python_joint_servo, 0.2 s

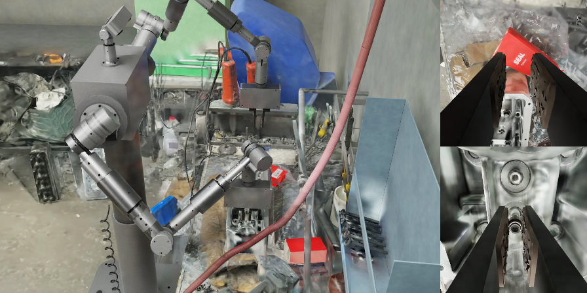R joints 133 -83 -91 -91 37 124 -60, 441 -290 133, -1 0 -100, 100 4 -1, 10. L joints -68 91 84 -102 -28 -51 86, 459 145 248, 0 0 -100, 100 5 0, 19. Camera 487 -1560 1301, -9 82 -56, 99 10 0
right.servo_j([2.319, -1.445, -1.592, -1.581, 0.649, 2.162, -1.046])
right.gripper.move(0.010)
left.servo_j([-1.184, 1.591, 1.471, -1.785, -0.496, -0.897, 1.505])
left.gripper.move(0.019)

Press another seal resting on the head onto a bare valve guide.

right.servo_j([2.308, -1.444, -1.594, -1.586, 0.649, 2.151, -1.047])
right.gripper.move(0.005)
